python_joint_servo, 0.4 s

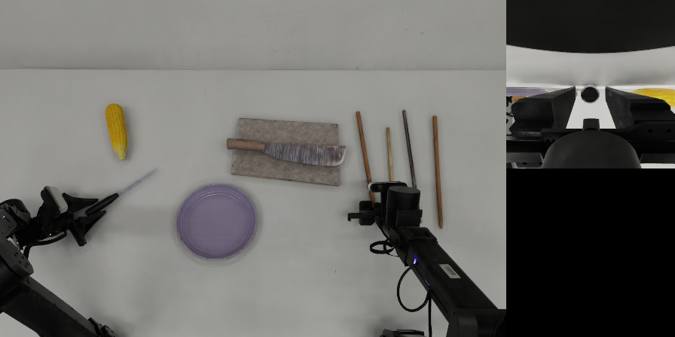R joints 0 80 36 -7 0 -2, 344 -310 12, 62 0 -78, -2 100 -1, 34. L joints 42 116 64 -43 63 96, 339 400 9, 56 -69 -46, 77 63 -1, 38. Camera -3 -10 892, 46 1 -89, 1 -100 -1
right.servo_j([-0.007, 1.394, 0.633, -0.117, 0.004, -0.037])
right.gripper.move(0.034)
left.servo_j([0.739, 2.026, 1.115, -0.757, 1.093, 1.679])
left.gripper.move(0.038)

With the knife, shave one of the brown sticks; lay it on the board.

right.servo_j([-0.008, 1.407, 0.617, -0.095, 0.003, -0.039])
left.servo_j([0.737, 2.035, 1.119, -0.760, 1.059, 1.689])
